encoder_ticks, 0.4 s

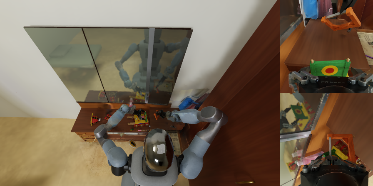R joints 73 61 -134 111 -143 -4 -9, 539 -85 243, 50 52 -69, -60 -37 -71, 4. L joints 3 -52 37 -68 -34 9 59, 562 31 137, 6 -80 -59, -100 -7 -1, 103. Camera -124 76 1340, 66 2 -75, 3 -100 0
2876,2743,521,3313,423,1999,1950,4,2085,1454,2465,1280,1664,2150,2717,103

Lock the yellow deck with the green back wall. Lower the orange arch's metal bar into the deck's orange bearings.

2844,2704,559,3320,444,1961,1888,0,2057,1472,2468,1316,1665,2118,2778,99
